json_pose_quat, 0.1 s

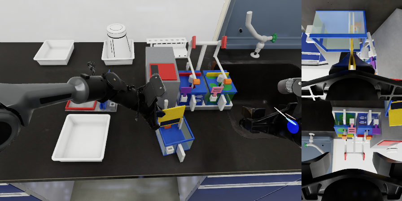R 253 -289 277, 84 3 -55, -5 100 -1, 84. L 359 -57 131, 17 -69 -70, 97 24 0, 5. Camera 2 -3 604, 66 -3 -75, -2 -100 3
{"right": {"position": [0.253, -0.289, 0.277], "rotation": [0.475, -0.024, 0.879, 0.006], "gripper": 0.084}, "left": {"position": [0.359, -0.057, 0.131], "rotation": [0.304, 0.570, 0.725, -0.237], "gripper": 0.005}}

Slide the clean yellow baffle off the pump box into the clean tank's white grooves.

{"right": {"rotation": [0.475, -0.025, 0.880, 0.006]}, "left": {"position": [0.362, -0.056, 0.105], "rotation": [0.304, 0.573, 0.725, -0.232], "gripper": 0.000}}
